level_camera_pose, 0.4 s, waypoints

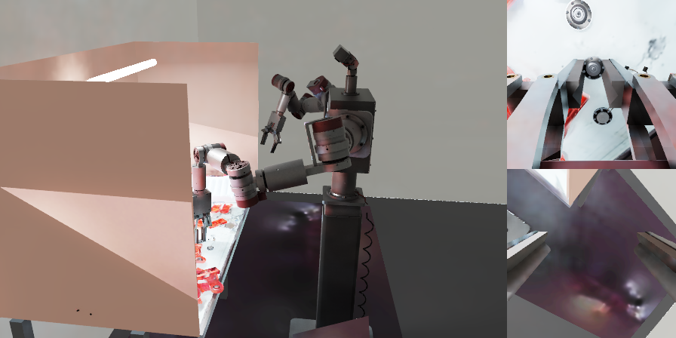R 70 709 2251, -31 95 5, -50 -20 84, 82. L -208 847 1532, -4 100 6, 85 0 52, 19. Camera 863, 0 34 94, 100 0 0
R517677813469595505450480584082 L448712633496600506585500552019

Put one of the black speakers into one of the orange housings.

L448704640495600507581500559006
